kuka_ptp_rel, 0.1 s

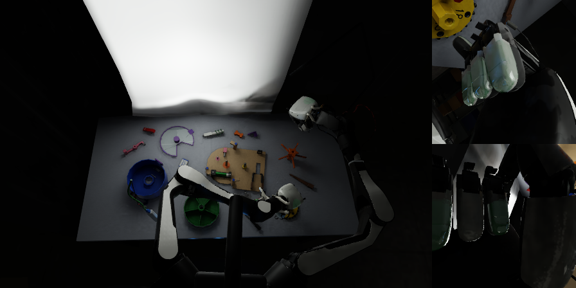R joints 7 -55 88 33 -41 -121, 539 -273 209, -25 34 -91, -82 -57 1, 0, tips 44 82 60, 46 61 67, 19 76 -1, 32 72 -13, 47 73 -29. L joints 25 -118 60 87 48 -18, 216 -236 59, -31 -27 -91, 66 -75 -1, 36, tips 14 -102 67, 19 -42 74, 9 -76 -4, 27 -74 -14, 44 -77 -30. Camera -31 42 1209, 42 2 -91, 5 -100 0

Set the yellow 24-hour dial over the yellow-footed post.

L: PTP_REL {A1 0.10, A2 -0.24, A3 1.99, A4 0.11, A5 -1.73, A6 0.00}
L: GRIP(41.4)
